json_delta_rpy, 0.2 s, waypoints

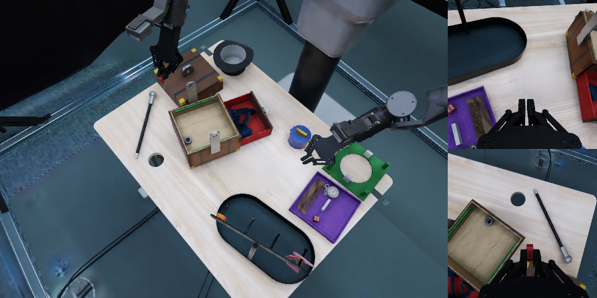R 486 -184 234, 50 16 -85, 30 -95 0, 8. L 343 230 135, 75 -31 -59, -28 -95 14, 3. Camera 731 332 879, -30 -33 -90, -74 67 0

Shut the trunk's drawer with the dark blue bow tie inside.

{"right": {"position": {"x": -2.1, "y": -21.1, "z": 17.3}, "rotation": {"roll": 0.0, "pitch": -0.6, "yaw": 3.0}, "grip": 0.00}, "left": {"position": {"x": -8.7, "y": -15.5, "z": -2.6}, "rotation": {"roll": -0.8, "pitch": 2.7, "yaw": -3.3}, "grip": 0.04}}
